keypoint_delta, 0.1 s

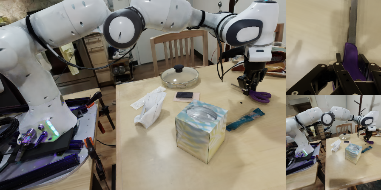R 387 456 635, 2 100 0, 91 -2 41, 35. Camera 478, -9 53 84, 99 17 0

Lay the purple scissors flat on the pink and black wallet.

R469482502527500513462502487
